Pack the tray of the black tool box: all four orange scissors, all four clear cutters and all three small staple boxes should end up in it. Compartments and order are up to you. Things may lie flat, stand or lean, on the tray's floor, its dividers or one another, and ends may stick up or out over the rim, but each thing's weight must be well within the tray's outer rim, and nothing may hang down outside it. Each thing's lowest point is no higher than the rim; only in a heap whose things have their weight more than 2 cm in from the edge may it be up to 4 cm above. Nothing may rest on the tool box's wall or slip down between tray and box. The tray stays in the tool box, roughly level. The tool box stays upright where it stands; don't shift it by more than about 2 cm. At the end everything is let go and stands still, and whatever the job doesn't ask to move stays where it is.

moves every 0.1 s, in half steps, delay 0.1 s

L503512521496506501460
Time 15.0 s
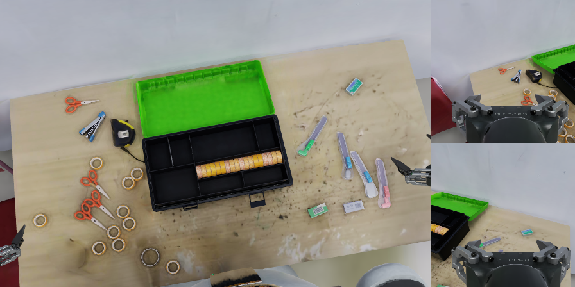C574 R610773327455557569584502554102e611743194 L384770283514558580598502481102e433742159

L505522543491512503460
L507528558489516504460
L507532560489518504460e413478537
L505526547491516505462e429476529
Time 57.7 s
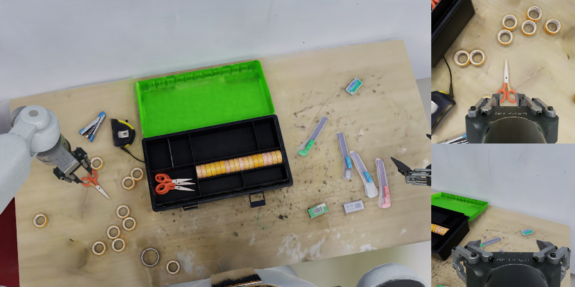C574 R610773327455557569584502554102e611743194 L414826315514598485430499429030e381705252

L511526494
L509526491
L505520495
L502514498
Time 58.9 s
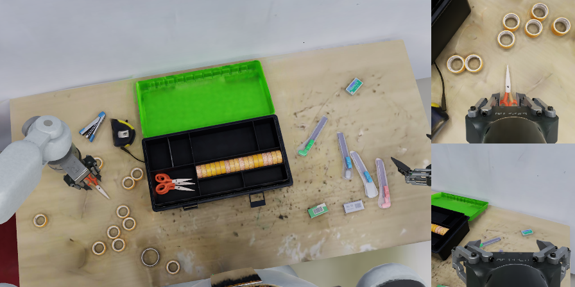C574 R610773327455557569584502554102e611743194 L418835313514598485430499429031e383709254

hold
hold
L498500502502500500470
L498500502502502500470
L500500498500500500480
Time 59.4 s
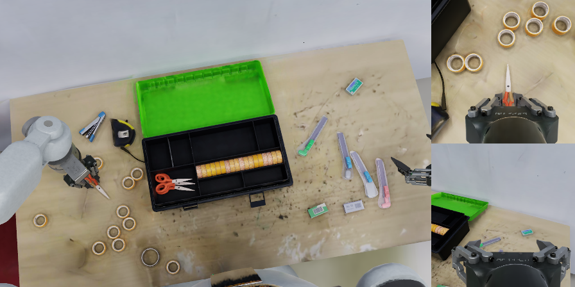C574 R610773327455557569584502554102e611743194 L417835313514598486429500429018e383709254

L502500498498500498485
L502500498498500498485
L500500498500500500485
hold
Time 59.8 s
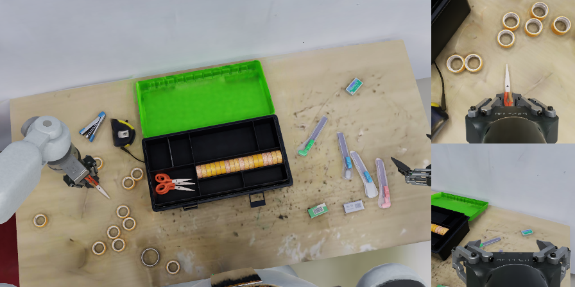C574 R610773327455557569584502554102e611743194 L417835313515598485429500429016e383709254

hold
L500488498
L500476498
L499454504
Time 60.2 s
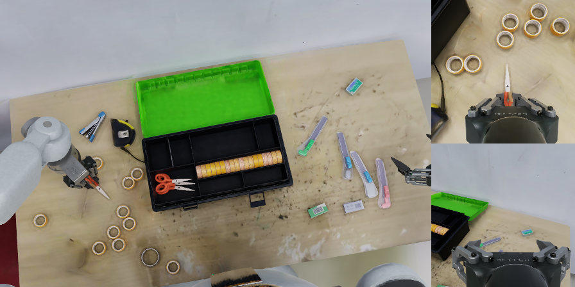C574 R610773327455557569584502554102e611743194 L417835313515598485429500429016e383708254

L501436506
L503424507
L505422505
L505452505
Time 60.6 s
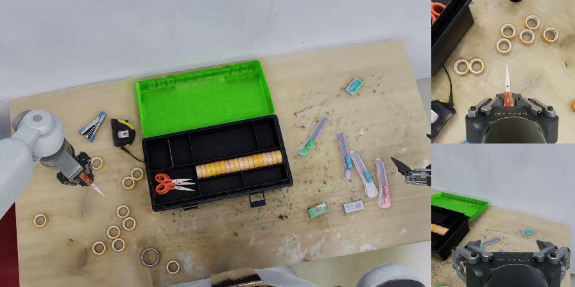C574 R610773327455557569584502554102e611743194 L417821312514598485430499429016e380703250

L503484505
hold
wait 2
L519484497500494500490
L537468496500486500490
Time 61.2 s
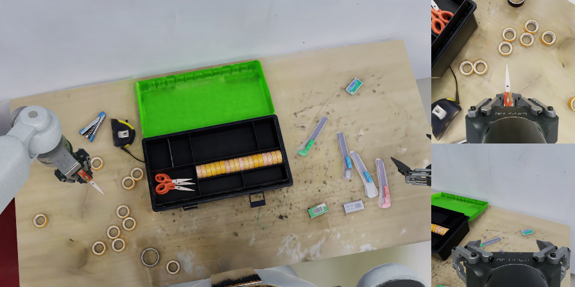C574 R610773327455557569584502554102e611743194 L418817313515598485430500428016e379701249

L561448500502480500490
L571438497502474500490
L582436495500472498490
L582438493500470498490
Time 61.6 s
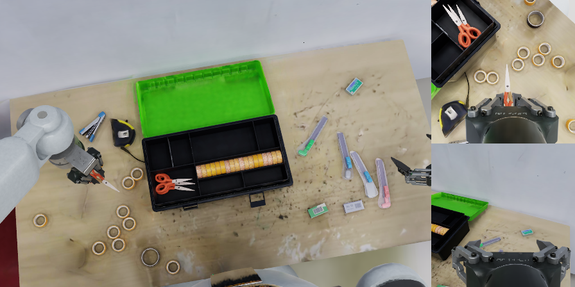C574 R610773327455557569584502554102e611743194 L429807311516598488445499417016e378699248

L580458495502472498490
L576476494502474498490
L566488494502480498490
L566492494502482498490
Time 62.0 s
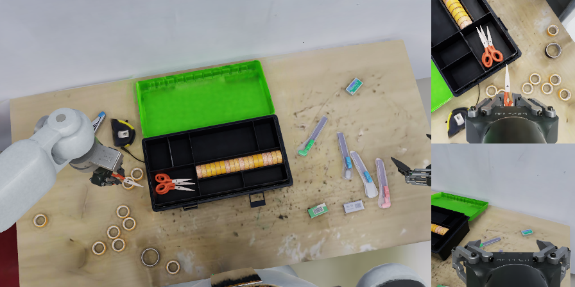C574 R610773327455557569584502554102e611743194 L443800310519598492463499407016e378698248

L572496493500478500490
L570498493500480500490
L570498493500480498490
L572500493500478498490
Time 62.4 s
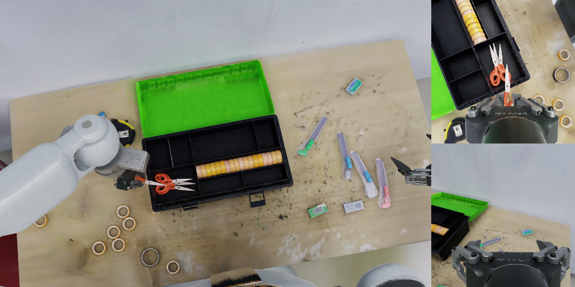C574 R610773327455557569584502554102e611743194 L456800309519598495478500402016e380701252

L574500494500480498490
L543498495500490498490
L525516498502494500490
L522528503502492502490
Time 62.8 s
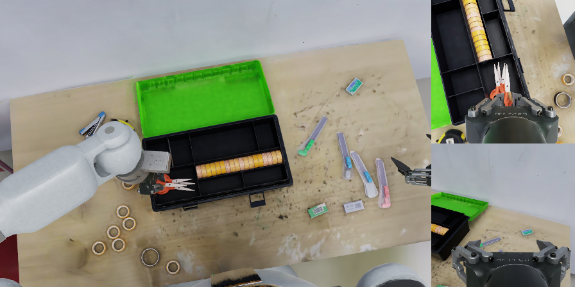C574 R610773327455557569584502554102e611743194 L470800307522597498492499400016e384702259

L510530502501496506490e529430561
L508526503501496504490
L508516503
L503514505
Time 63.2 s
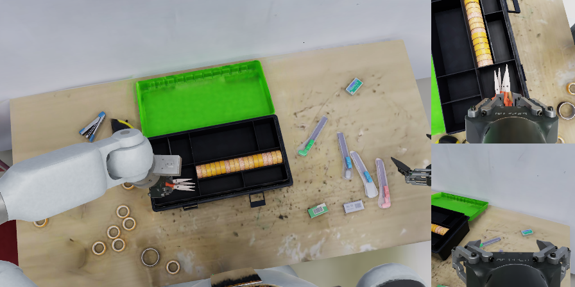C574 R610773327455557569584502554102e611743194 L473806306521598499496499400016e388689269

L499514506
L499514504e512480516
L499514504e513474520
L496510510
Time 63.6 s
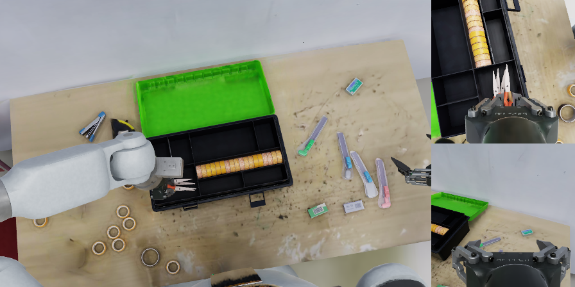C574 R610773327455557569584502554102e611743194 L474809306521598499497499400016e390688272

L497510506
L501510504
L502510502e514478516
L501504504e514476516
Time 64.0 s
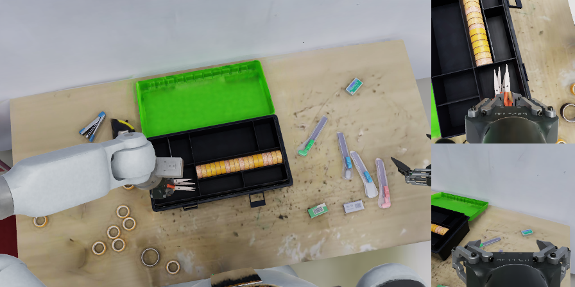C574 R610773327455557569584502554102e611743194 L474811306521598499497499400016e391687273

L496498510
L499500506
L499500504
L499500504
L499500504
L501500504
L501498506
L499498504
L499500504
L501500504
L501500504
L499498504
R499524492494502497460 L499498504500498500514
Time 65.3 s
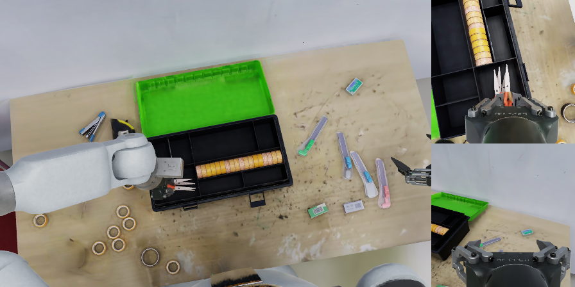C574 R610773327455557569584502554102e611743193 L474811307520598499497500400016e392685275

R497550483491504494460 L501500504500498500507
R492566474487506492460 L499500504502500500505
R492568472485506492470 Le514472514
R492562474485506494482 Le517464519
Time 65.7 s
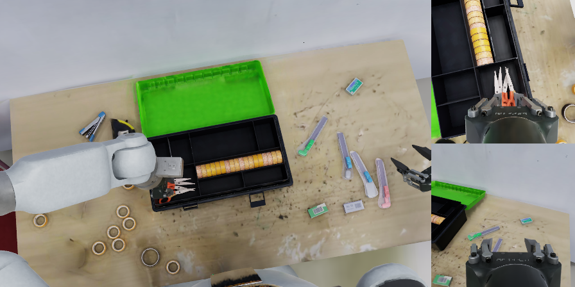C574 R611783324461564566586501550056e609742191 L473811307521598499497500400023e392684275

R492564476483506491492e502486486 L500482502
R492568474481506491500e504486486 L500470500
R490568472481506491500 L502462500
R493542483489504494500 L502474500e511458508
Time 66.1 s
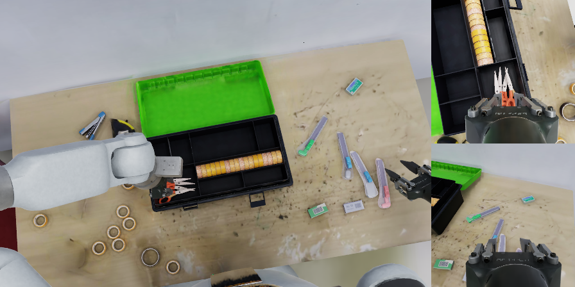C574 R610797319469574560589501545043e609740188 L473808307520598499497500400023e394678276

R491542482491502494500 L488474496501494496500e496452489
R496560477485506492500 L469470489501488494500
R490570472483506493500 L462464486499486492500
R492544485490504496500 L482476489499492494500
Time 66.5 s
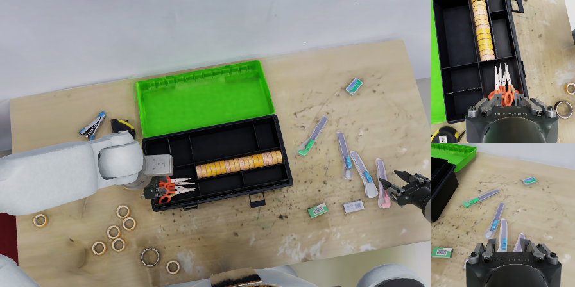C574 R609808315475581553591500542043e608740188 L469802306523597501503500400023e390671271

R493544483494502499500 L470490487501488492500e476478460
R496560477494502497500e491500494 L449498478502482488500e460482431
R494566473492504499500 L437500476502482490500
R495538481 L443498475502482488500
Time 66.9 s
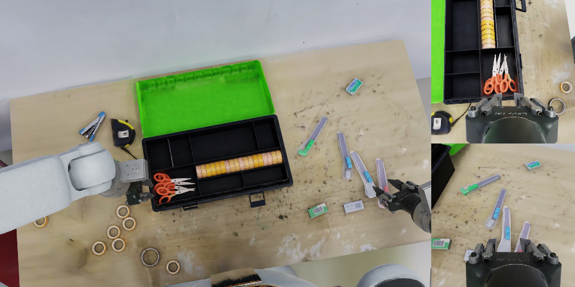C574 R608818311478584550591500540043e607741187 L460800302530595504514500401023e383668259

R497512493 L441494474502478486500
L445496477502480490500
L449490478502482490500
L449484480504484488500
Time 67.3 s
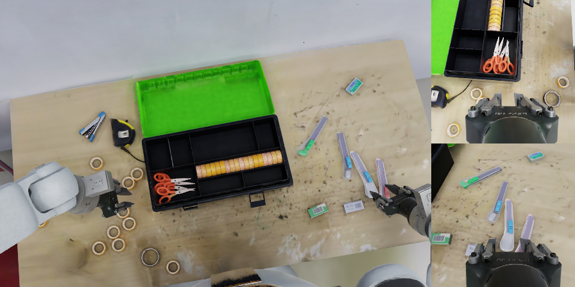C574 R608821310479585549592500540043e606741187 L448799297536593511528500404023e374671238

L450486482504484490500
L471488489503488494500
L477488492503494496500
L477488490
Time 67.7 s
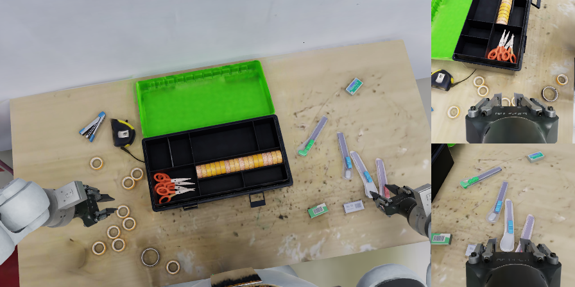C574 R608821310479585549592500540043e606741187 L439796294540590516537500407023e371677218

L477492494500496498500
L478492499
L480494497
L484494499
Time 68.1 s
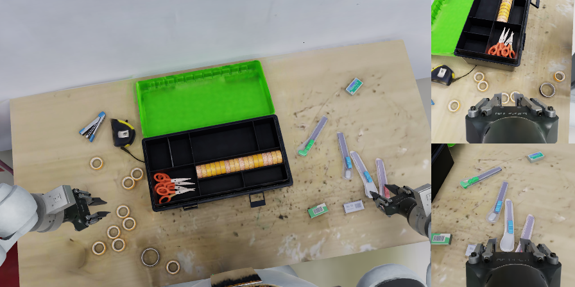C574 R608821310479585549592500540043e606741187 L436795292541590517538500408023e371681209

L488496500502498498500
L488496502
L488496500
L488492502
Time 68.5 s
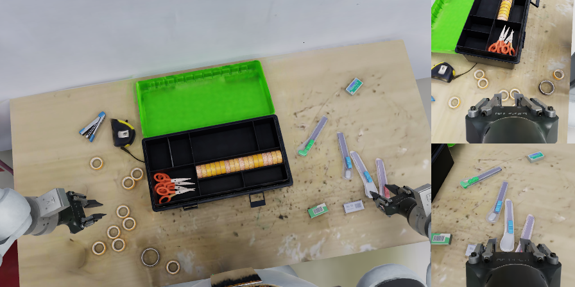C574 R608821310479585549592500540043e606741187 L433794291542589517539500408023e372684204

L489494502
L493498503
L495498503
L497498504
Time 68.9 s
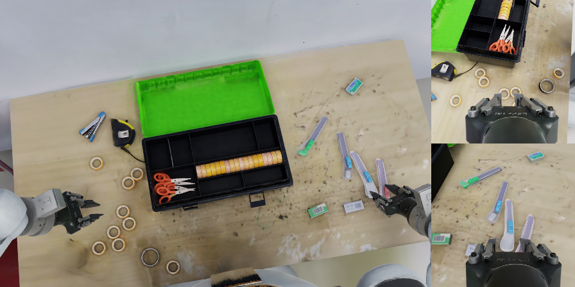C574 R608821310479585549592500540043e606741187 L432794290542589517539500408023e372686202

L497498504
L497498504
L497498504
L497498504
L497498504
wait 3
R490514525
R483524546
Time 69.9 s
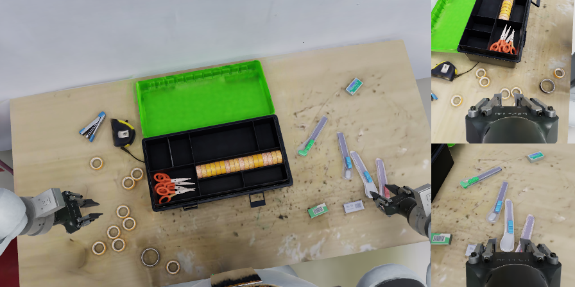C574 R608822310479585549592500540043e606742188 L432794291542589518539500408023e372686202

R484518540
R492522527500502500500
R495528521
R493526519
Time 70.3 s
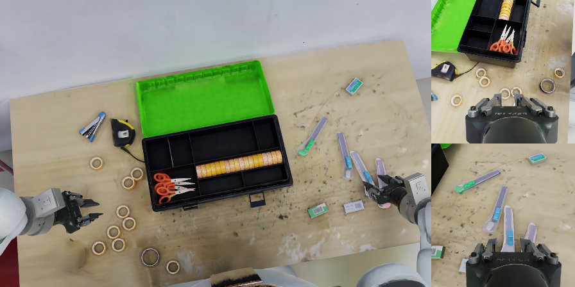C574 R605827318479585549592500539043e606747194 L432793291542589518539500408023e372686202

R494520515
R496514510
R497512506
R499514504
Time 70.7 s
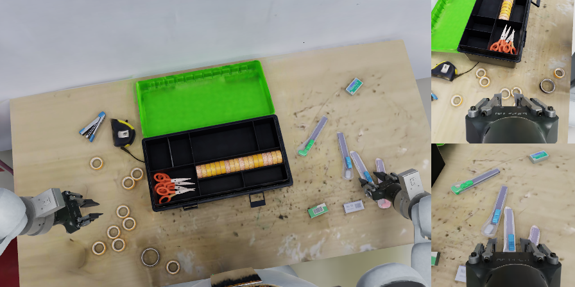C574 R604830320479585549592500539043e605749197 L432793291542589518539500408023e372686202

R499512504
R500512502e487510504
R500512502e488510502
R499510504
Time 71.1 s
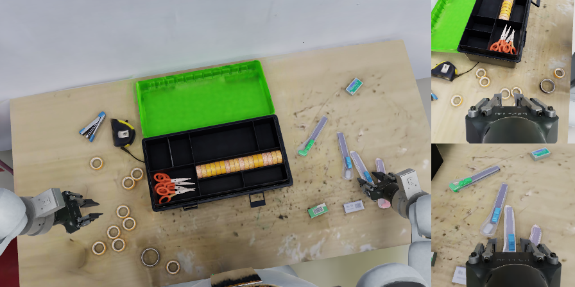C574 R604833321479585549592500539043e604751198 L432793291542589518539500408023e372686202

R500506502
hold
hold
hold
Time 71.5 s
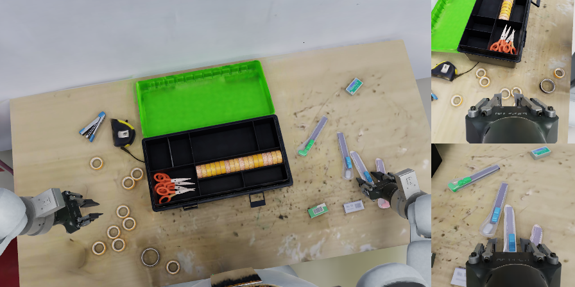C574 R603834321479585549592500539043e603751198 L432793291542589518539500408023e372686202

hold
R500500500500502500468
R500500500500502500468
R500500500500500500478
R502500500500500500484
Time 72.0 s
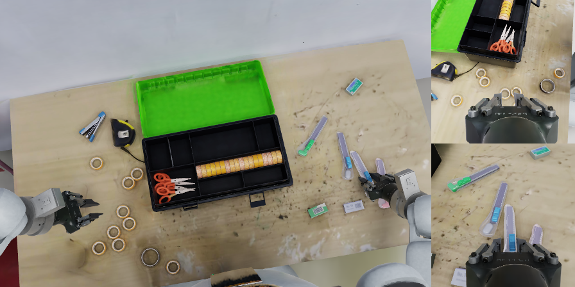C574 R603834321479585549592500538028e603751198 L432793291542589518539500408023e372686202

R502498500500500500484
R502498500500500500484
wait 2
R500488500
R500476500
R502454502
R502438502
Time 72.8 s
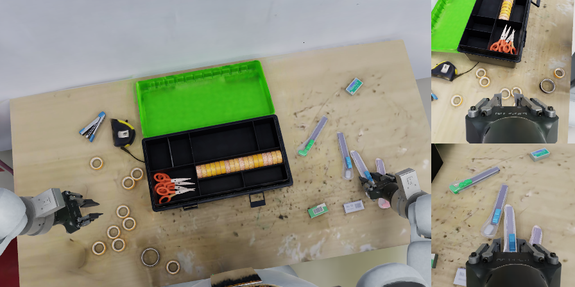C574 R603831321479585549593501538028e602751198 L432793291542589518539500408023e372686202

R502424502
R502420502
R501452504e393564525
R492472513503506505490e440534519
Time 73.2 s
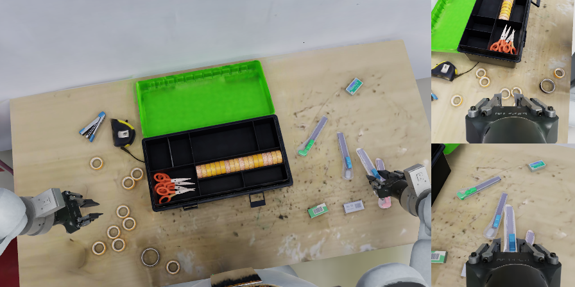C574 R604819320480586548592500540028e597754198 L432793291542589518539500408023e372686202

R501490506
R502496502
hold
hold
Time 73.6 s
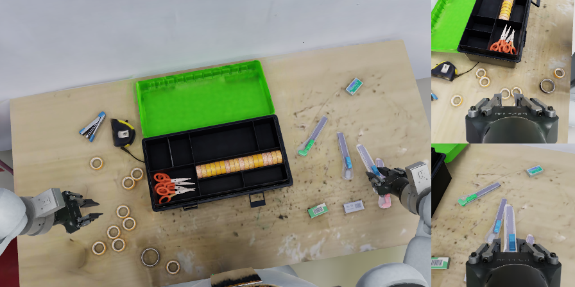C574 R603817321479585549592500538028e590758200 L432793291542589518539500408023e372686202

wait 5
R477490502500492500490
R456478507500484500490
R439468513502478498490
R437464514502474498490
R442468509500476500490
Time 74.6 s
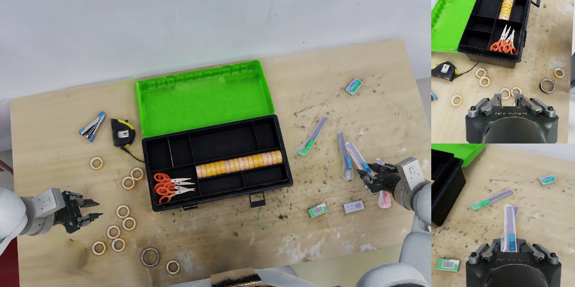C574 R596813322475585547589500546028e591758201 L432793291542589518539500408023e372686202

R444468511500476500490
R435468512500472500490
R444470511502474498490
R442470511502474498490
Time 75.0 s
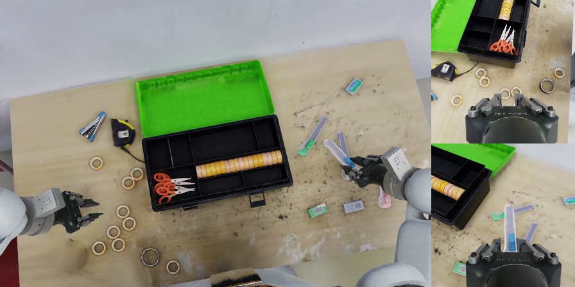C574 R582806324466585541577501564028e597759207 L432793291542589518539500408023e372686202

R436470510500470500490
R445474512500474500490
R445484512500474498490
R434490510500470498490
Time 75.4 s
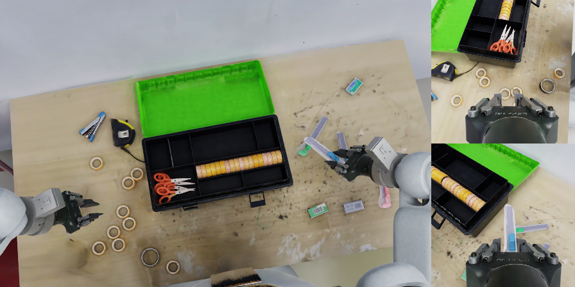C574 R572801326459585535566501575028e602759213 L432793291542589518539500408023e372686202

R444494507500474500490
R446500508500474500490e550482544
R436502510500470500490e558478558
R450504506500476498490
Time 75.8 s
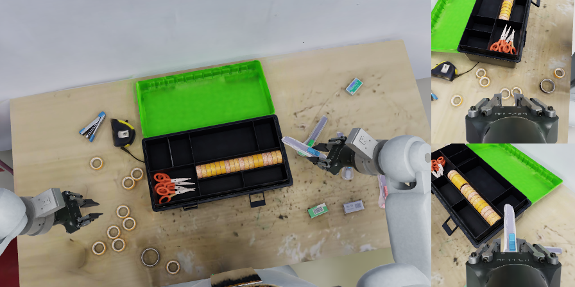C574 R557799328452584525548500588028e610757224 L432793291542589518539500408023e372686202

R446504506500476498490
R434504506500470498490e529486571
R446502510500474500490e534480568
R450504508498476498490
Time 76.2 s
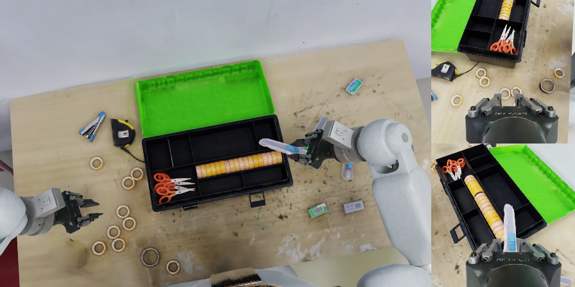C574 R545799329449584517531500595028e615756237 L432793291542589518539500408023e372686202

R438504508498472498490
R442502509500474500490
R444502511500476500490e511480573
R434504508500474500490e509476582
